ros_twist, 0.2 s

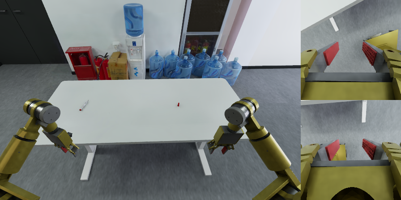R 426 -355 115, 1 0 -100, -1 -100 0, 58. L 428 417 105, 1 -1 -100, -35 -94 0, 59. Base. Camera 60 1 827, 73 -1 -68, 0 -100 0

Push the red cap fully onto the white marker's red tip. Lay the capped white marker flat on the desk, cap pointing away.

right_twist: {linear: {x: 0.000, y: 0.000, z: 0.000}, angular: {x: 0.00, y: 0.00, z: 0.00}}
right_gripper: {position: 0.060}
left_twist: {linear: {x: 0.000, y: 0.000, z: 0.000}, angular: {x: 0.00, y: 0.00, z: 0.00}}
left_gripper: {position: 0.060}
cmd_vel: {linear: {x: 0.049, y: 0.014}, angular: {z: 0.00}}
